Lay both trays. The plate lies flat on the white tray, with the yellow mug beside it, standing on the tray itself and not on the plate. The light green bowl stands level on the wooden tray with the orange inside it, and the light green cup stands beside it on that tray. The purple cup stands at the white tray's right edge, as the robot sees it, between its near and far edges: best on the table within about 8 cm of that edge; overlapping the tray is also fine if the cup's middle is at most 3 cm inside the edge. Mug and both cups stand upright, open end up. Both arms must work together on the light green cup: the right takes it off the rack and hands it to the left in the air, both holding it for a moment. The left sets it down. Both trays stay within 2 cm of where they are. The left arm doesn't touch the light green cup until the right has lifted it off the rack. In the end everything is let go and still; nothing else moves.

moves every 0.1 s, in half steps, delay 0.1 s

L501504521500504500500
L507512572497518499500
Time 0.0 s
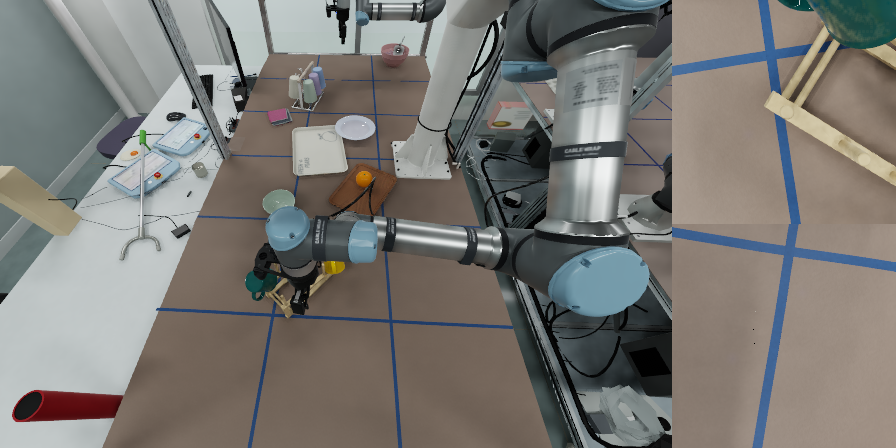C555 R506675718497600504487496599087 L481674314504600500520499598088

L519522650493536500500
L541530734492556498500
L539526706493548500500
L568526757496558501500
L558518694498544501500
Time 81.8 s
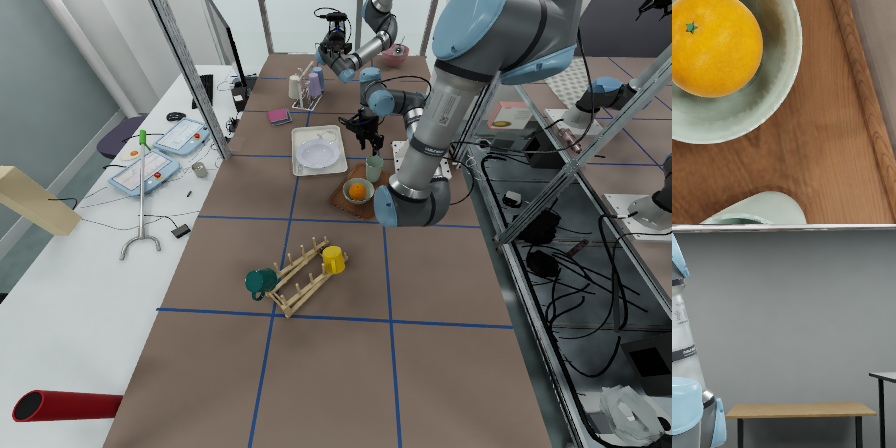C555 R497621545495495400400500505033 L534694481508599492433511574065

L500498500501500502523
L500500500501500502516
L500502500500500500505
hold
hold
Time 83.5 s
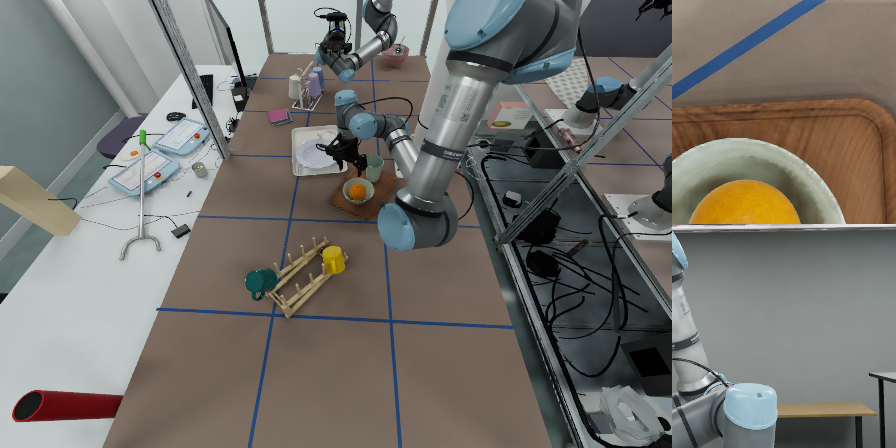C555 R497621545495495400400500505033 L510700446509599490415513552088

L394488228499440503500
L423486287501454502500
L426474230502440503500
L451478293504454502500
L459466252504444502500
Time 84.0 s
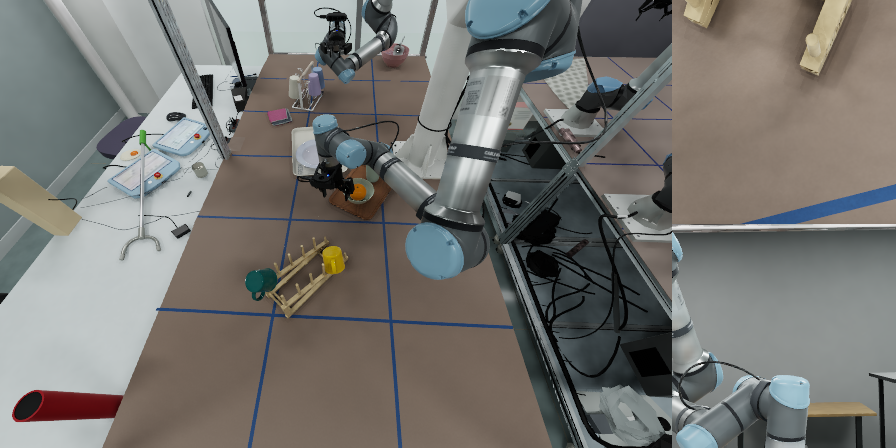C555 R497621545495495400400500505033 L496698410511599492404512527088

L477460238507440503500
L486464289507450503500
L501464301507452503500
L508470349507462503500
L508478395506474501500
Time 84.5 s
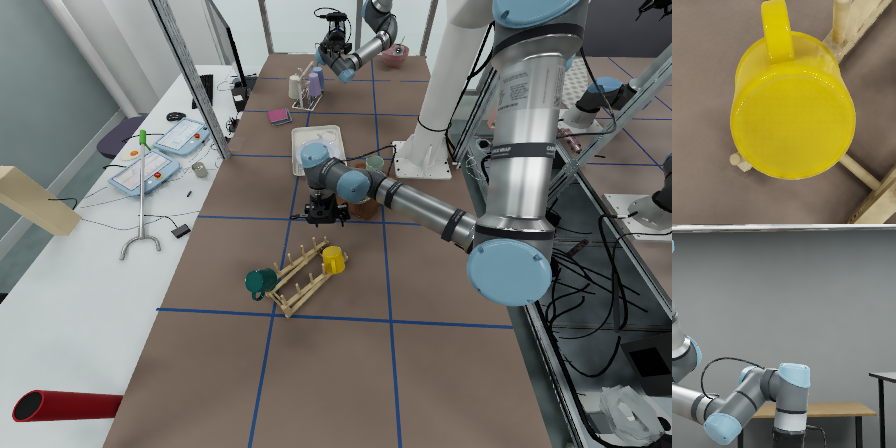C555 R497621545495495400400500505033 L494693377511599498401511501088

L505484435504484502500
L503490465501492502500
L501494483
L500496493
L498496497
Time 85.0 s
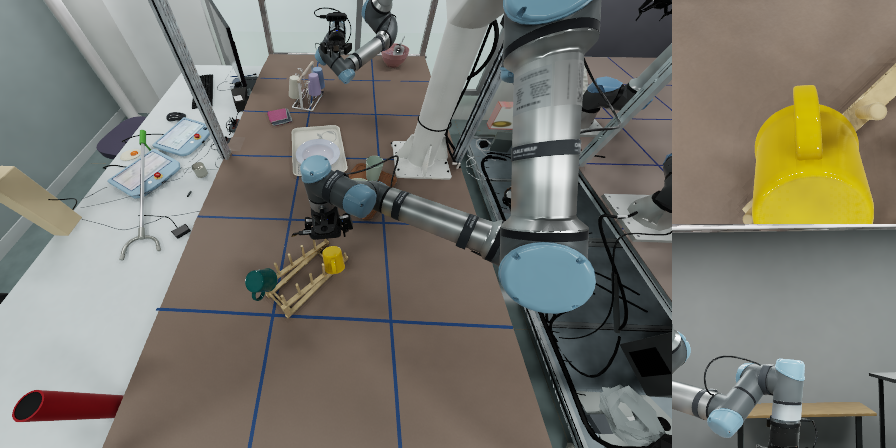C555 R497621545495495400400500505033 L495692369511599500401511495088

L497496499
L498496501
hold
hold
hold
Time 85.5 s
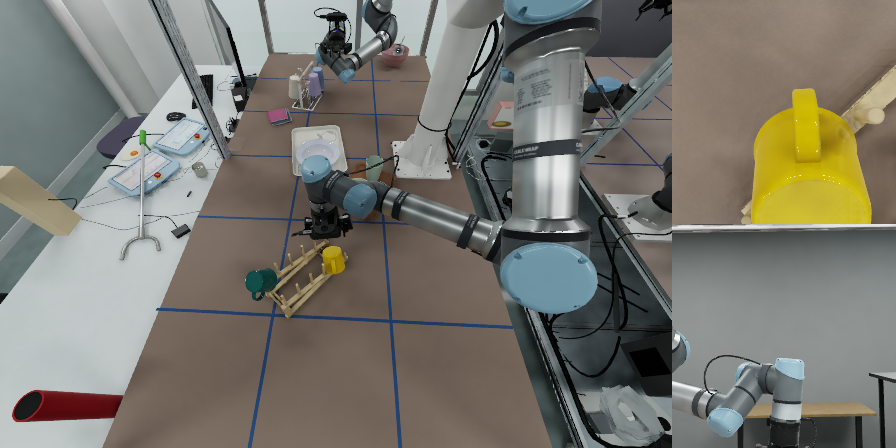C555 R497621545495495400400500505033 L494691369510600500401510495088

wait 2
L499508496
L501514490502498499500
L502522484
L501528480
L503530479500496500500
L504532476
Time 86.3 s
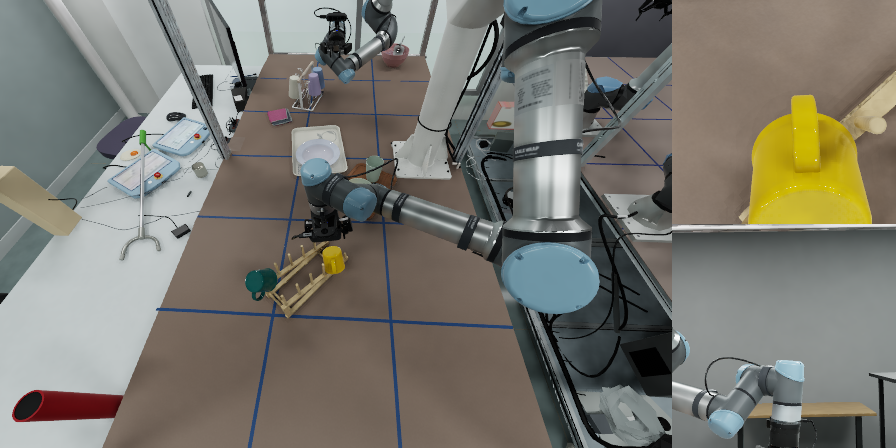C555 R497621545495495400400500505033 L494694367510599501401510494088

L504532476
L502532475500496500500
L502532475
L502534475
L502534477500496500500
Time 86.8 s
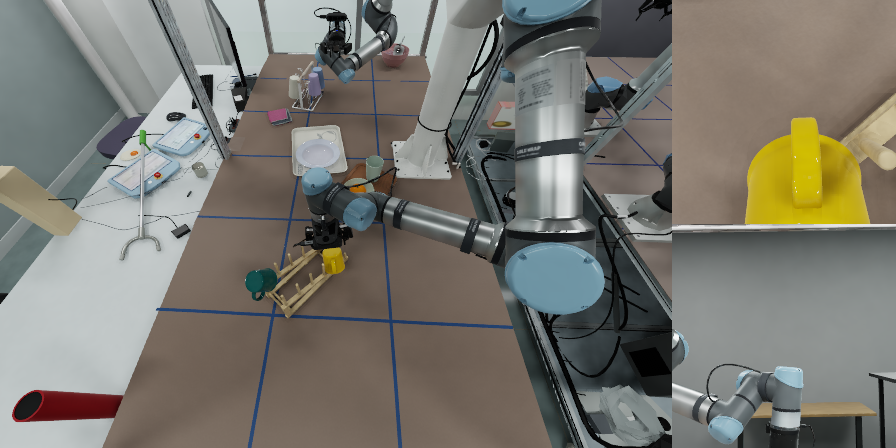C555 R497621545495495400400500505033 L495698363510600501401510492088

L503534479
L504536481
L505536482
L505538485
L506538487
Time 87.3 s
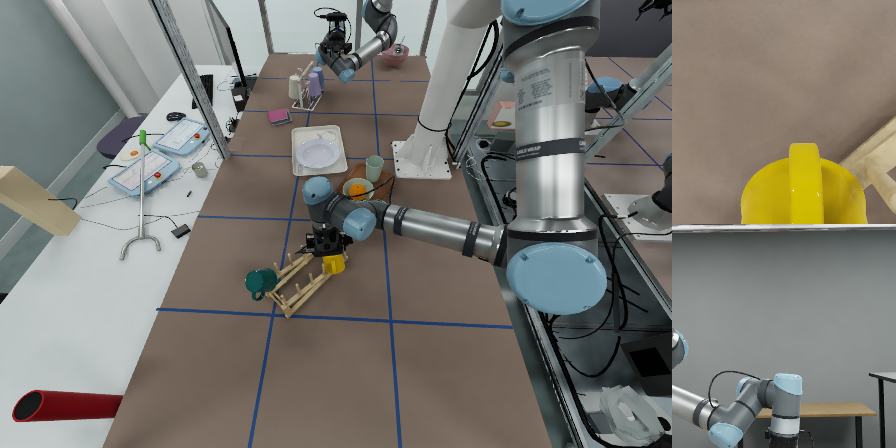C555 R497621545495495400400500505033 L495703361510600501401510491088

L506538487
L504536488
L503528491
L503520493
L502512496500500500460
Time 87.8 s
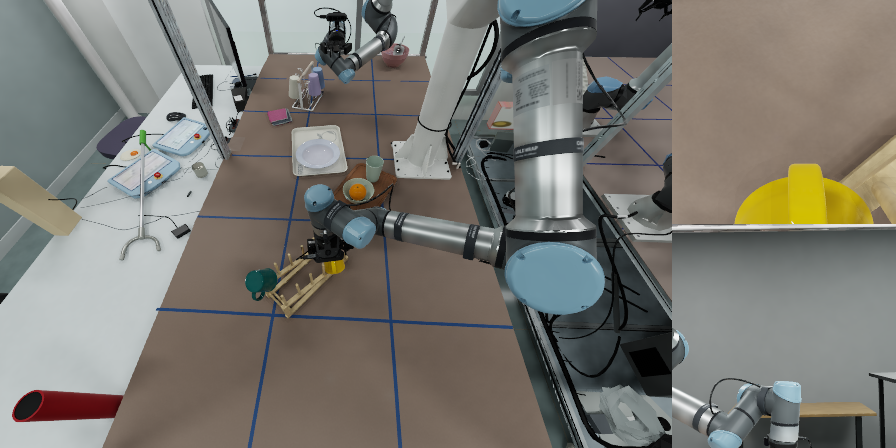C555 R497621545495495400400500505033 L496708359510600501401510490088

L502508496500500500460
L502506499500500500460
L502504499
L502502499500500500460
L502500499500500500460
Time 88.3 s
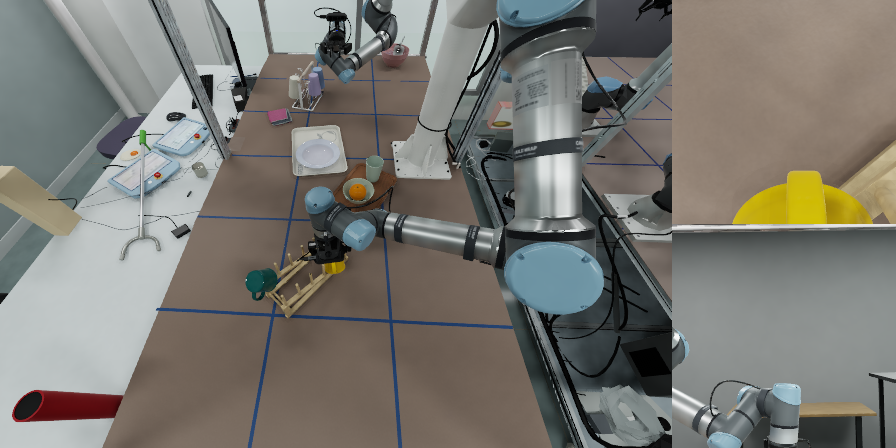C555 R497621545495495400400500505033 L496709359509600501401510491069

L502484499500500500460
L501470497500498500460
L501438497
L498410501
L499376503
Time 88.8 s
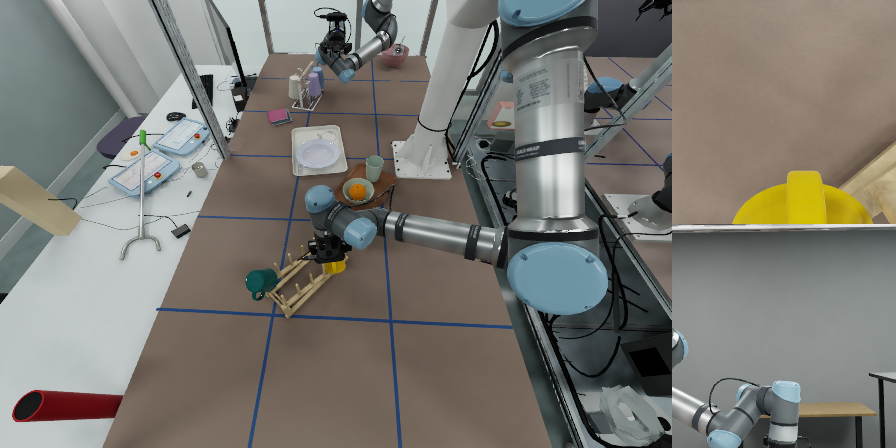C555 R497621545495495400400500505033 L496705359510600501401510490069

L499348503
L501340502
L501340502
L501380502
L501418502
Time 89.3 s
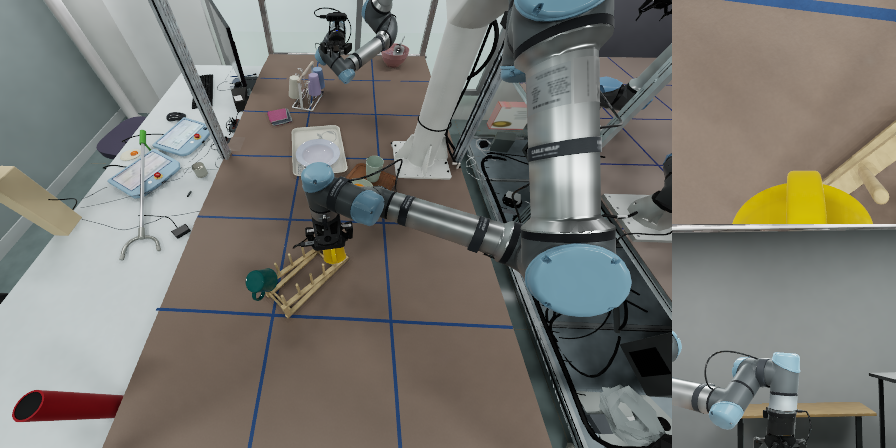C555 R497621545495495400400500505033 L496684358510600501401510490069

L499452503
L499474503
L499486503
L499490503
L499494503
